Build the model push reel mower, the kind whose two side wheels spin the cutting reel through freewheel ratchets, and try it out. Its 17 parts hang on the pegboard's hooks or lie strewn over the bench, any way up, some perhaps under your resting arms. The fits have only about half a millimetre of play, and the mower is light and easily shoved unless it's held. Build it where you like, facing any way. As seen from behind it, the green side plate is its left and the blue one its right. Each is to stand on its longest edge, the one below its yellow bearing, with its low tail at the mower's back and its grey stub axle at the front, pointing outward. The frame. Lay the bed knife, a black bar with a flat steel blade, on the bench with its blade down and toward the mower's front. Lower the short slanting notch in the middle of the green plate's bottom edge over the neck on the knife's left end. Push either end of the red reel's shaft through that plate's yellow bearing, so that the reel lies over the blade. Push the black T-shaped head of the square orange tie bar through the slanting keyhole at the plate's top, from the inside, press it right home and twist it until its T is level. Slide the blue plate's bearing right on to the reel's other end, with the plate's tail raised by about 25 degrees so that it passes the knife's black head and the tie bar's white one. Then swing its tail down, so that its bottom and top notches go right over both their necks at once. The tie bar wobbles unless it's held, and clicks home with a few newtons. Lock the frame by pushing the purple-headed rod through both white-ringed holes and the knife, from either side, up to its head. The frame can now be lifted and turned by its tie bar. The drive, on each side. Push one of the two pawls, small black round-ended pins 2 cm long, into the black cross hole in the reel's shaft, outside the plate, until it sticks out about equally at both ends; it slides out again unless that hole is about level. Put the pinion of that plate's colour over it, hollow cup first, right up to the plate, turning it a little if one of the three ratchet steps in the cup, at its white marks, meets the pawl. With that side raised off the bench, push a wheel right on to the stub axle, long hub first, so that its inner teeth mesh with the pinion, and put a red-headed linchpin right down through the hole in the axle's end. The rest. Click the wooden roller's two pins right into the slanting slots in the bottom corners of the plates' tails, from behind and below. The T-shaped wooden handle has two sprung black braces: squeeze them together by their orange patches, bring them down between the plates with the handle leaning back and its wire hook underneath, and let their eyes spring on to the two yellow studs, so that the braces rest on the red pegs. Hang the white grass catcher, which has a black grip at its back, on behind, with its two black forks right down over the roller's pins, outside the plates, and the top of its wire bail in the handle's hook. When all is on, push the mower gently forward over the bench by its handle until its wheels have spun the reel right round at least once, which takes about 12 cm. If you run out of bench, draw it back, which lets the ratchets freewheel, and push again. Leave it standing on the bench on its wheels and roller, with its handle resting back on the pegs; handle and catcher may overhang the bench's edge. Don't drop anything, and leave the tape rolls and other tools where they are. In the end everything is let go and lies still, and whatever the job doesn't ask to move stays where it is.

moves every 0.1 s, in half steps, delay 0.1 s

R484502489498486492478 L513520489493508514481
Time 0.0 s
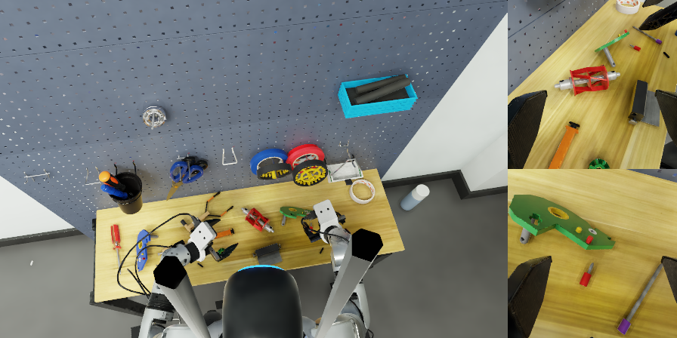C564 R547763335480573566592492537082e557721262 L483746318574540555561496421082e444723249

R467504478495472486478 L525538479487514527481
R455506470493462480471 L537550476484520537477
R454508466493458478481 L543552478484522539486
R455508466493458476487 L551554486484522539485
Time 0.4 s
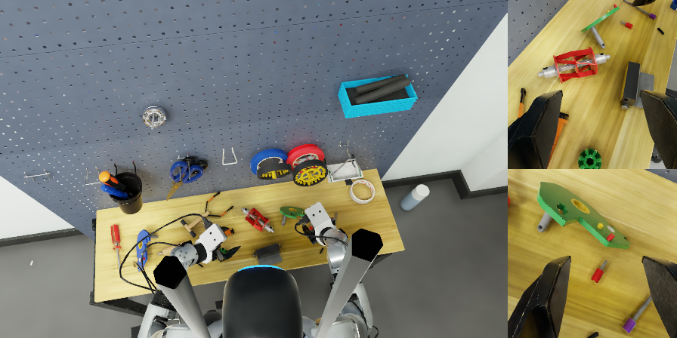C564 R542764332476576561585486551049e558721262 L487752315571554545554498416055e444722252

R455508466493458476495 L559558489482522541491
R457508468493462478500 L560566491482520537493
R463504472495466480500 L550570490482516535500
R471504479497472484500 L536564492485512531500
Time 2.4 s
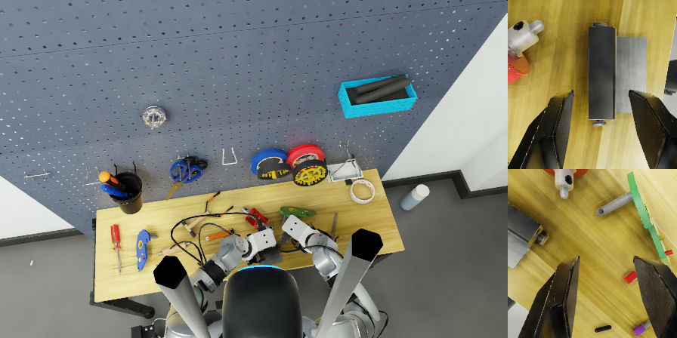C564 R531766324471583547559477577040e561719263 L507776312547587515533499405042e462722271

L504496504
hold
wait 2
R510498504 L508508502504500500500
R518498509 L514516503
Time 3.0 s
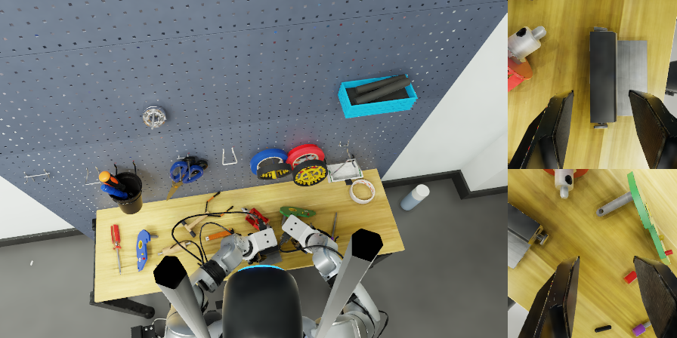C564 R532766324472584547559477577040e561719263 L508776312547587516532500405042e462722271

R522500509 L514520503504500500500
R512500505 L504516502
R504500502 L504512504
L506512504
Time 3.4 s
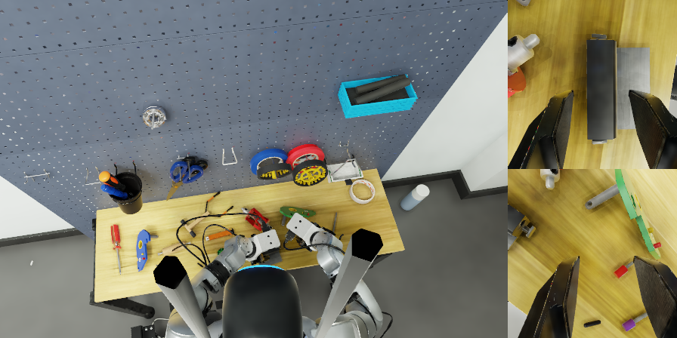C564 R535765325472583548559476577040e562718264 L510779313547586517532502405042e465722272

L508516502
L506516502
L504512502
L500510502
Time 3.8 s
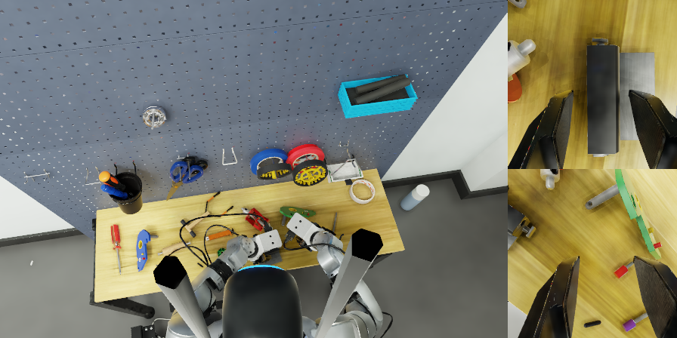C564 R535765325472583547559476577040e562718264 L511781313547586517532502405042e467722272

L500506502502500500468
L502502500502500498468
L502500500500500498481
L500502500500500500488
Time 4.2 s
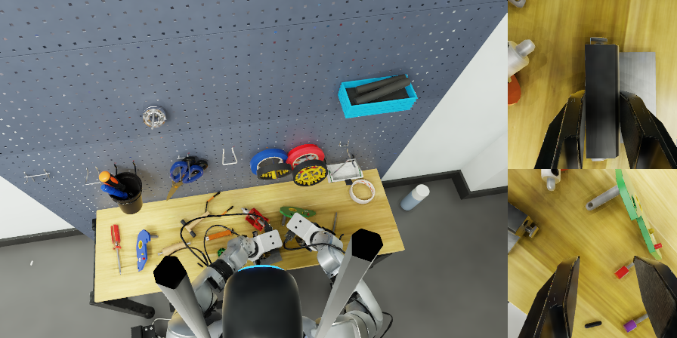C564 R535765325472583547559476577040e562718264 L512781314547586518531502405022e467722272

L500502498500500500488
L498502498500500500488
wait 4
L488494507
L477488515500504500490
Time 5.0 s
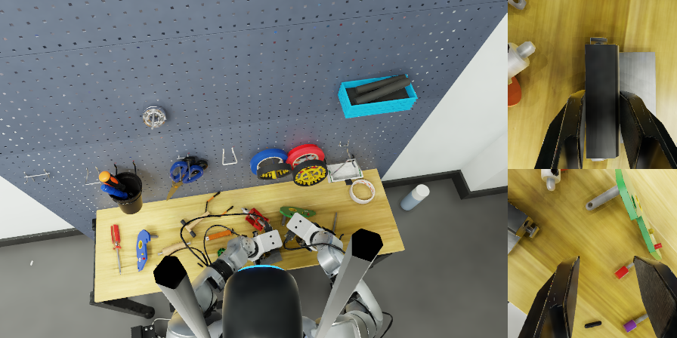C564 R535765325472583547559476577040e562718264 L512781314548586518531503405022e467722273

L471488519498506500490
L473488523500506498490
L481490521500506496490
L487492517500504496490
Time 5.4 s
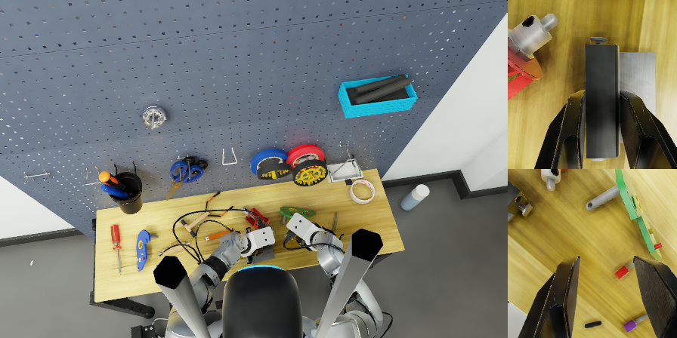C564 R535765325472583547559476577040e562718264 L506781316547587516528503404022e464721274

L489492518
L491492514498502498490
L495494514
L495498514
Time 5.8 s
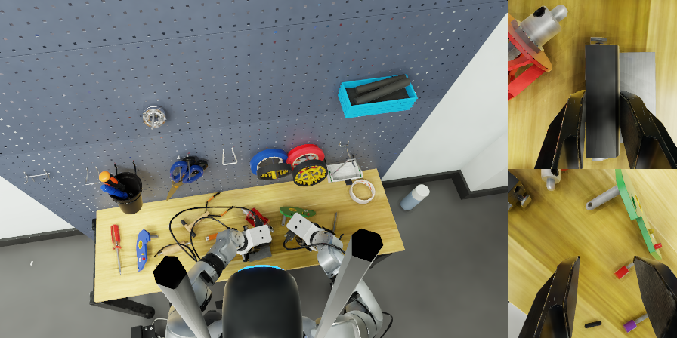C564 R535765325472583547559476577040e562718264 L504781318547587515526503403022e464720276

L493504514
L493504512500500498490
L492502508
L494502506
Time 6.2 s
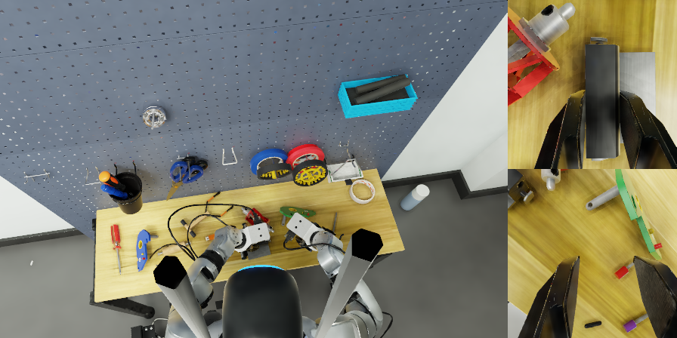C564 R535765325472583547559476577040e562718264 L504781319549586514524502403022e465719277

L496500504
L496500504
L496500504
L494502504
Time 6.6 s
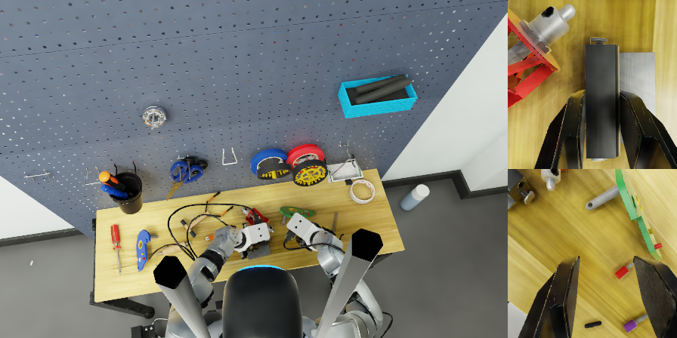C564 R535765325472583547559476577040e562718264 L504781319549586514524502403022e465719277

L496500504
L496500502
L496500502
hold
hold
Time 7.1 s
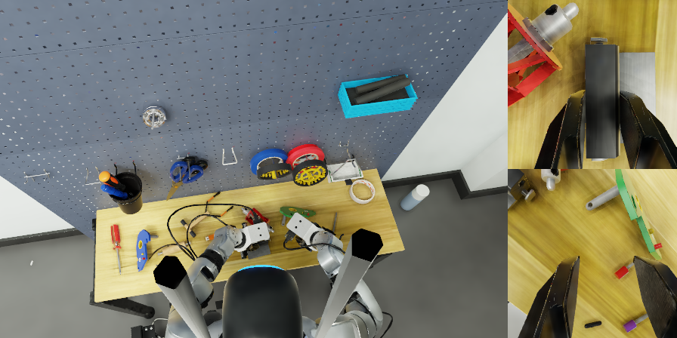C564 R535765325472583547559476577040e562718264 L503781319549586514525502403022e465719277

hold
L498500500500500500514
L498500500500500500513
L502500500500502500510
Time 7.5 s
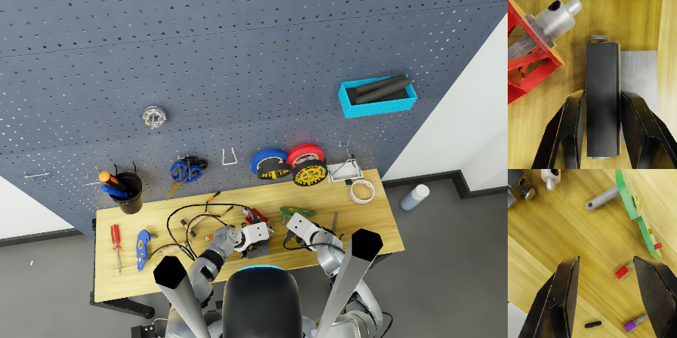C564 R535765325472583547559476577040e562718264 L502782320548586515526502404028e465718277

L508498496
L508498498
L510496498
L504498500
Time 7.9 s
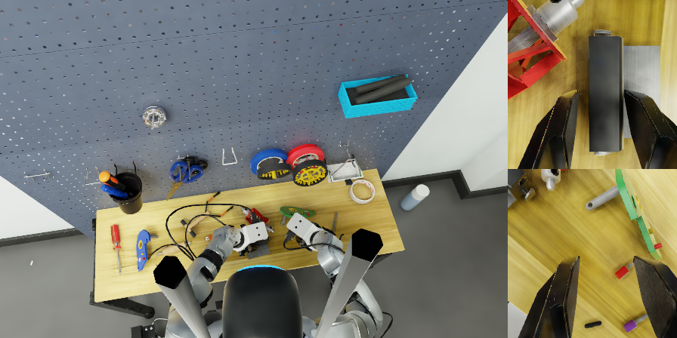C564 R535765325472583547559476577040e562718264 L502782320548587515526502404034e464719277

L490474496
L474452489504502500500
R472498503494500510491 L465434486514514497500
R442496507489498522491 L460428490522524497500
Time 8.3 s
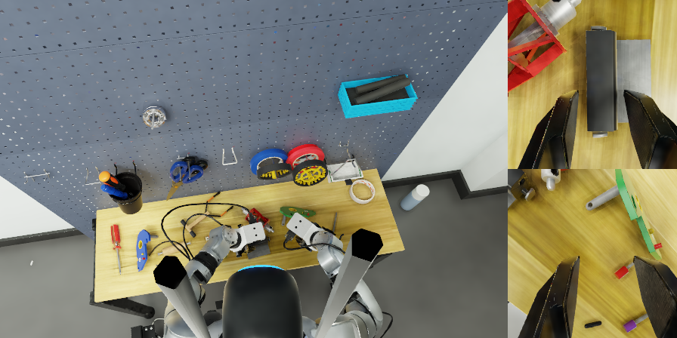C564 R534765325471583547559477577038e561718264 L499777318548586515524504403034e459719275

R422510506487498529492 L460432492528530495500
R420528502485498531500 L466434494530534493500
R450524500489498520500 L486454497522524493500
R452530502491498520500 L478462501522520495500
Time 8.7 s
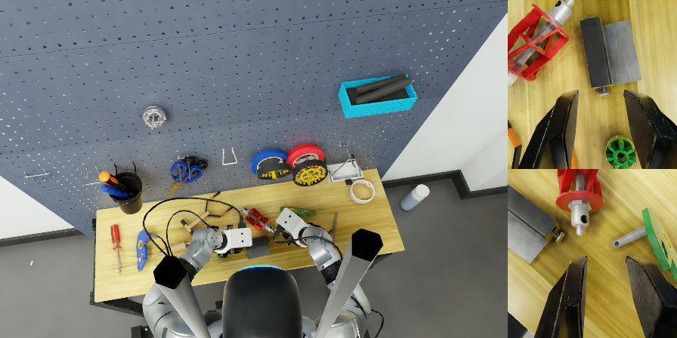C564 R521767327457581540561493579029e555720269 L491766316553582519505519402034e445717269

R448542504491498520500 L474462499522522495500
R448542502493498520500 L470466501520518499500
R474526499496498510500 L476464499522524495500
R490510498 L470464499526526495500
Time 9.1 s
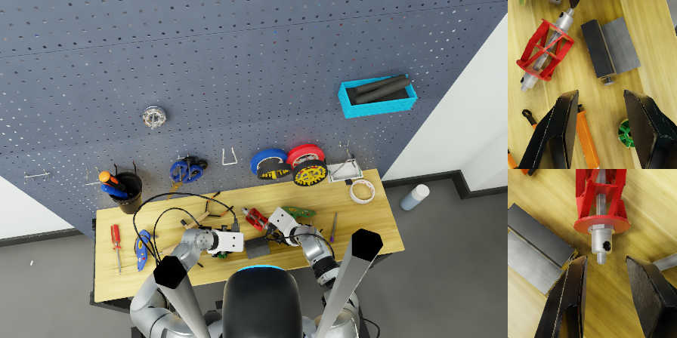C564 R515773328450578538561501579029e551721271 L488762315557580520495528404034e441714267

R490500500 L470474503522518497500
R488498497 L478474503522520495500
R488500497 L476476505522520497500
R488500497 L474480505520518499500
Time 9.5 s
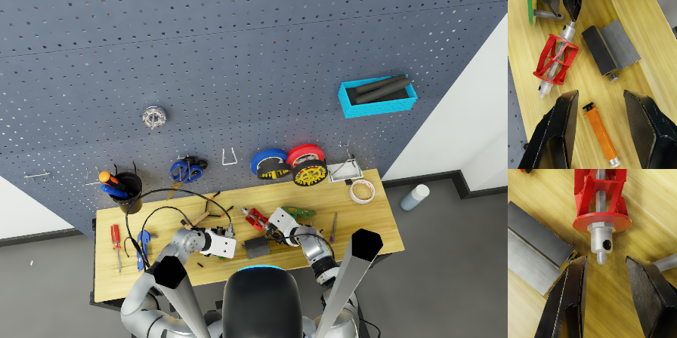C564 R515773328449578537561502579029e550721271 L485757314562575521481540410034e437712266

R492500498 L476482505520516497500
R496500498 L478482505520516497500
L478480507520516497500
L482486507514510499500
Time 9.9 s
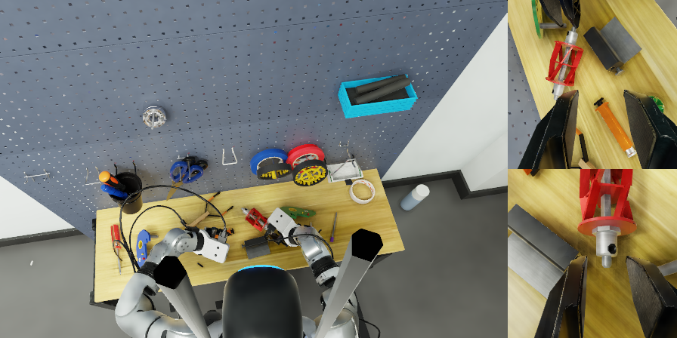C564 R514773328449577537561502580029e550721271 L482755314566572521471550419034e435710265

L482484509516510499500
L481482511518512499500
L479480511520516499500
L482484509516512499500
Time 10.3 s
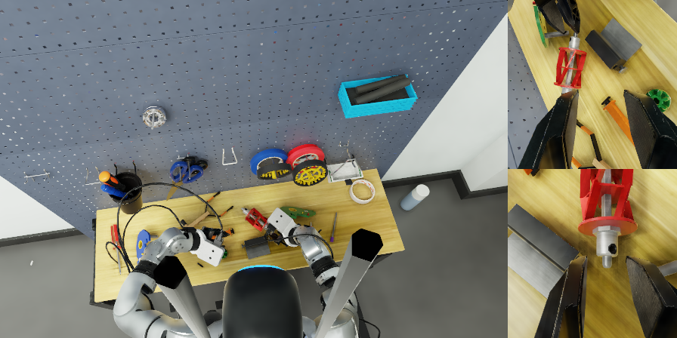C564 R514773328449577537560502580029e550721271 L481753314569569520463557427034e434708266

L484488509510504498500
L488492509
L487492511
L487492511502494500500
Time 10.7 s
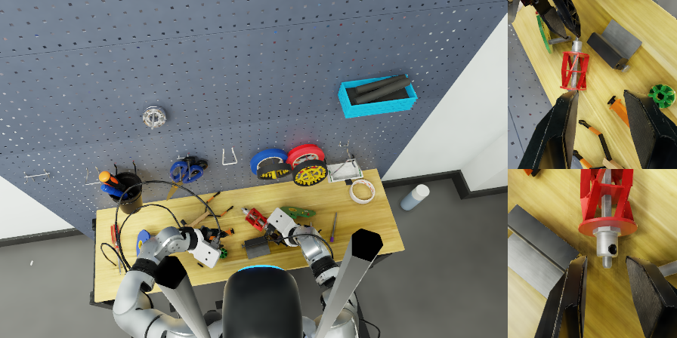C564 R514773328448577537560502580029e550721271 L480752313571568519460561432034e434708266

L489492512
L492494508
L496496506
hold
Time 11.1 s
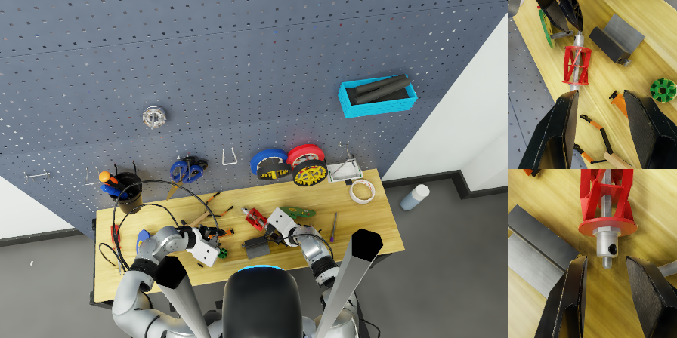C564 R514773328448577537560502580029e550721271 L479751315570568521461561431034e434707266

hold
hold
hold
R496508506
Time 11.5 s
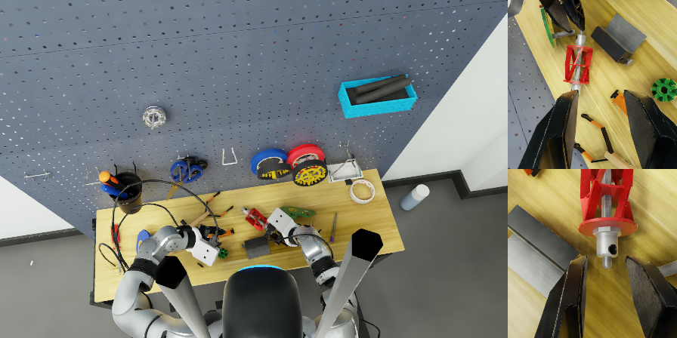C564 R514773328448577537560502580029e550721271 L479751315570568521462561431034e434707266

R494514510
R495518514500502500500
R500514510
R500512508
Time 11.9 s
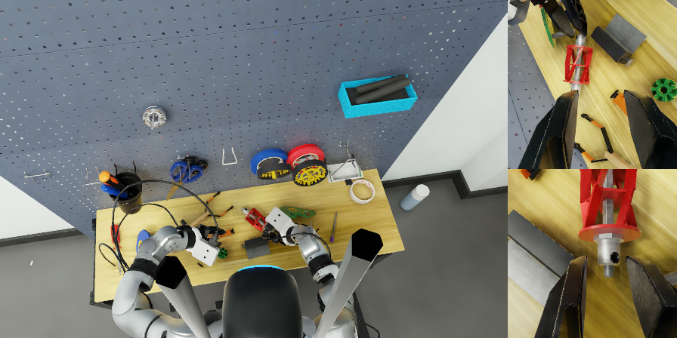C564 R512775329448577537561503579029e548721273 L479751315570568521462561431034e434707266

R498510510
R495512512
R496512510
R500512506
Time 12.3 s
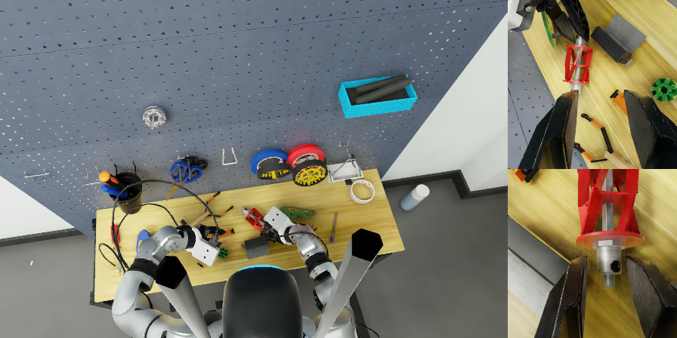C564 R511777330447577537561504579029e545720275 L479751315570568521462561431034e434707266

R500508506
R500504504502500498480
R502502504502500498480
R502498504502500498490
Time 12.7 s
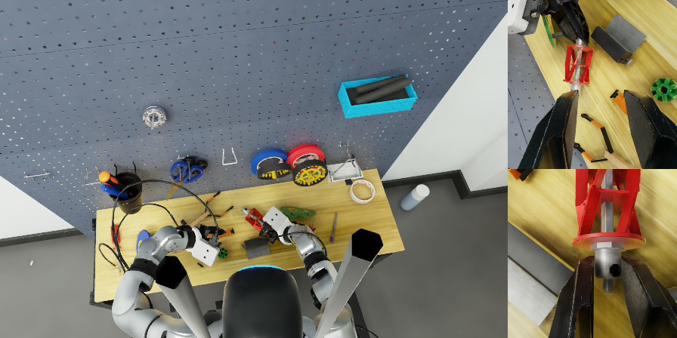C564 R511778330448577537561504579018e544720276 L479751315570568521462561431034e434707266

R502500502502500498492
R502500502502500498492
R502500502500500498492
R500500500
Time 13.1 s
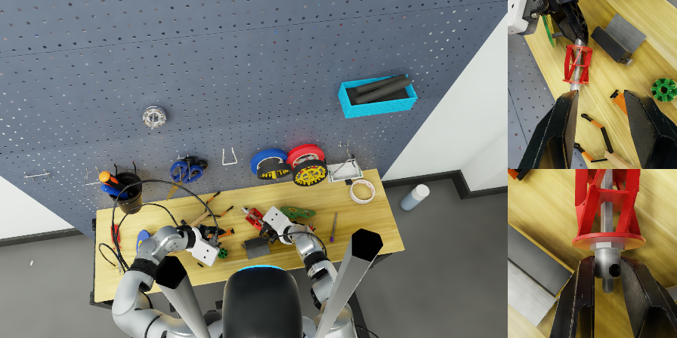C564 R511778331448577538561503579018e544720276 L479751315570568521462561431034e434707266

hold
hold
hold
R498474500498498502490
R498448500
